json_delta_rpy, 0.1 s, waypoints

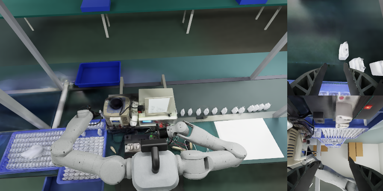R 226 28 265, 0 93 -38, -100 0 0, 55. L 506 456 129, 53 2 -85, 5 -100 1, 34. Camera -143 47 1303, 57 -2 -82, -6 -100 -2

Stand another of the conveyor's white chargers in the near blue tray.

{"right": {"position": {"x": -0.5, "y": -0.5, "z": 0.2}, "rotation": {"roll": 0.1, "pitch": -0.2, "yaw": 0.0}}, "left": {"position": {"x": 24.6, "y": -24.4, "z": -8.0}, "rotation": {"roll": 0.5, "pitch": 0.0, "yaw": -0.4}, "grip": 0.43}}
